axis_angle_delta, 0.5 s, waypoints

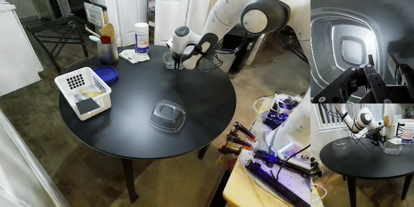R 699 -210 42, 25 -43 -87, -44 75 -50, 30. Camera 212 675 639, 43 -58 -69, -79 -61 2

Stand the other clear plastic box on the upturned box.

position: 0.8 -0.3 -0.6; rotation: -0.77 -0.62 0.13 0.5; gripper: 3.0
